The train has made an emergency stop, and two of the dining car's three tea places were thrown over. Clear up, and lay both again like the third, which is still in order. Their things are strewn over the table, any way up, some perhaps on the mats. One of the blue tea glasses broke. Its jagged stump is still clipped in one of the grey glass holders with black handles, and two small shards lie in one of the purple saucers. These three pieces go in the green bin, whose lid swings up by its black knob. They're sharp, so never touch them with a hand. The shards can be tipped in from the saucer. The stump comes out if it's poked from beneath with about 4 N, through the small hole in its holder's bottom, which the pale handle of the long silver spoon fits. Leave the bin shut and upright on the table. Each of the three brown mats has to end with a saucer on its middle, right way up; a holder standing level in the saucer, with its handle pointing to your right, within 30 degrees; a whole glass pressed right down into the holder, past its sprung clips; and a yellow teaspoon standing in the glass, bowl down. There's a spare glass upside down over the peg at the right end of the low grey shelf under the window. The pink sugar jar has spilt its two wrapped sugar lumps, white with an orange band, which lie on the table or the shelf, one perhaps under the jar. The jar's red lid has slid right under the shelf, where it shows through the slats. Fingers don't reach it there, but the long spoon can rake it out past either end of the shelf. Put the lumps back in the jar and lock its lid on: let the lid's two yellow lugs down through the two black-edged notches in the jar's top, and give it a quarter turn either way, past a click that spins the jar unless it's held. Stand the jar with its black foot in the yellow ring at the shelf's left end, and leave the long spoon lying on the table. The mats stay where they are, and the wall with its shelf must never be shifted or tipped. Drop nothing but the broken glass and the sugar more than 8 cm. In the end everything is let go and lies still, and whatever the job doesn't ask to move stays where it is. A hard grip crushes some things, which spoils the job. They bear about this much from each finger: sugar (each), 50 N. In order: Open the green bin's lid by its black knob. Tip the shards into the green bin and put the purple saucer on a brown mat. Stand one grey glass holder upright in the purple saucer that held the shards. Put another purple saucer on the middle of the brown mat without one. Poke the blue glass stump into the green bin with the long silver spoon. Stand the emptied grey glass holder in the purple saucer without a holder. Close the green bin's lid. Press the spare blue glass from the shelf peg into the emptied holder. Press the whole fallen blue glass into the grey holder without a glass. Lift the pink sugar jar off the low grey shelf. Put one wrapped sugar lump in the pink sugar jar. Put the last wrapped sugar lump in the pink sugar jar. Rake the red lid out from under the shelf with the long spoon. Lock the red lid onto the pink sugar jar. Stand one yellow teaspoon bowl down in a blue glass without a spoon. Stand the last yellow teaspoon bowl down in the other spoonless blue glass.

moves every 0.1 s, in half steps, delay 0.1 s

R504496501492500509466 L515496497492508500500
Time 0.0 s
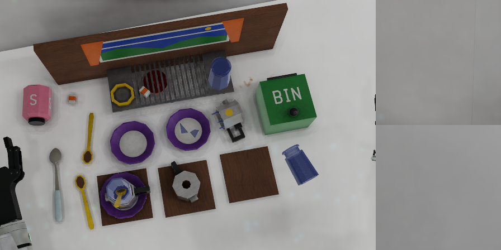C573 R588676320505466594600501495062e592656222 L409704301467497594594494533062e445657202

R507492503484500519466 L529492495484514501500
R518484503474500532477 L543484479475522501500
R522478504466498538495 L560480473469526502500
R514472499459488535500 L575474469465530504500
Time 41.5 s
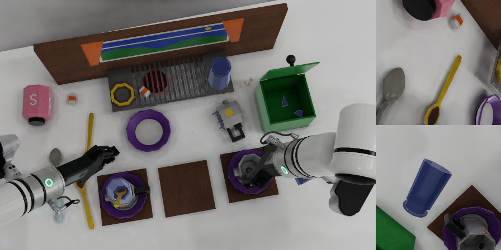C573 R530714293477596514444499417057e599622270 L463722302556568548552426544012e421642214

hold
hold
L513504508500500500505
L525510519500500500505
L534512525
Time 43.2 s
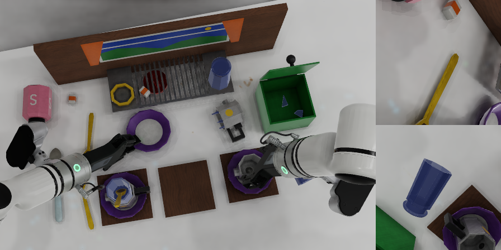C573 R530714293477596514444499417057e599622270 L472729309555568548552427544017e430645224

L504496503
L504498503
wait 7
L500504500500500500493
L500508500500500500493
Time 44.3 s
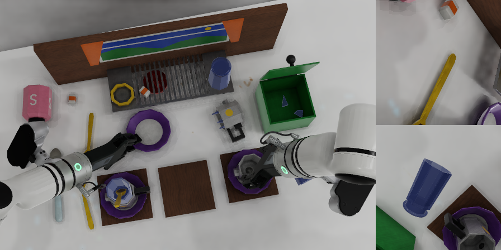C573 R530714293477596514444499417057e599622270 L473729310556568548552427544016e430645224

L500506500500500500491
L502502500500500500495
L502500500500500500493
hold
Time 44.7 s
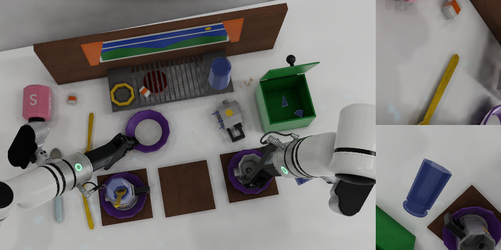C573 R530714293477596514444499417057e599622270 L473730310555568548552427544003e430645224

hold
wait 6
L506484489
L510468481
L508444479499502504498
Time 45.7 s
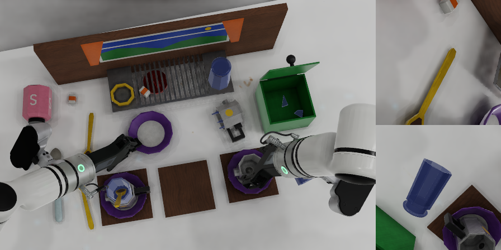C573 R530714293477596514444499417057e599622270 L475728308556568547551427545003e428644222

L506428479499502508498
L508412489499506514498
L505408497499508518498
L512402502498512520498
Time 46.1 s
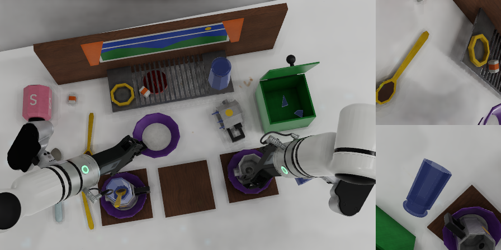C573 R530714293477596514444499417057e599622270 L478714304553573544555431548003e418636220

L517406497496512520498
L527436475499508514498
L535466452500504508498
L533518433502502498498
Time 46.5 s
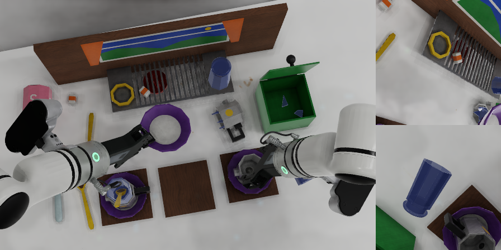C573 R530714293477596514444499417057e599622270 L484698301547578540563438547003e413626225

L526548436508498489498
L523572433505494485498
L523572441505494485498
L517574452503492486498
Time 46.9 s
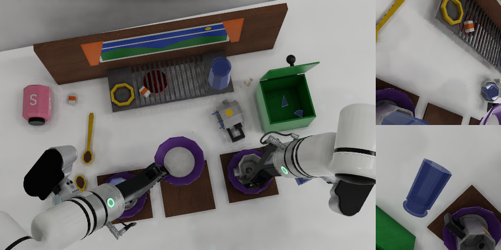C573 R530714293477596514444499417057e599622270 L489708288552573544559432544003e413634213

L513572462503492486498
L508556479502494490498e510514481
L501542492501494494498
L499516504
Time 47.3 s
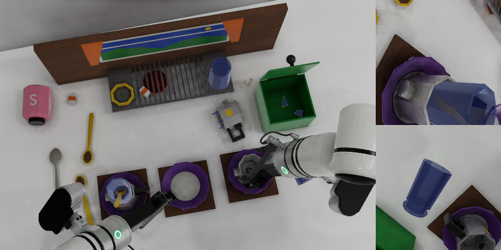C573 R530714293477596514444499417057e599622270 L492722281555569547553428544003e416640204

L502504502
hold
hold
hold
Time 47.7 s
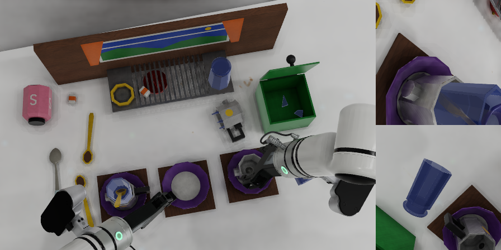C573 R530714293477596514444499417057e599622270 L492723281555568548552427544003e417641205

hold
L500514502498500502498
L502528502493500503498
L504530501
L506526501
L502514502500500500514
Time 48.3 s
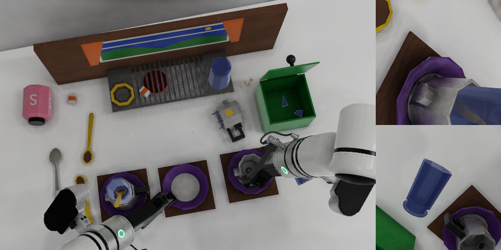C573 R530714293477596514444499417057e599622270 L492728281554570546553429546003e418642207

L502502502502500498511
L500502500500502500508
L498502502
hold
